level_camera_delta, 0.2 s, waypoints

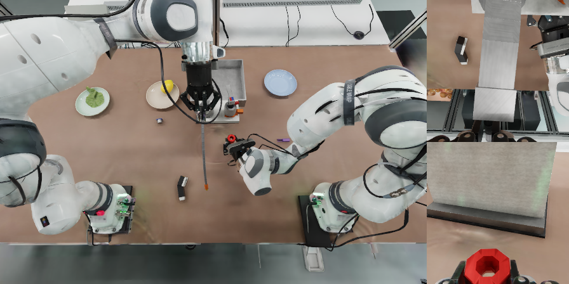R 86 883 346, -28 51 82, 95 0 32, 43. L -41 536 291, 2 80 -60, 100 0 3, 9. Camera 937, -1 94 35, 100 1 0

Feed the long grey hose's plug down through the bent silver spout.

R500500500500500500460 L509501501496502499491
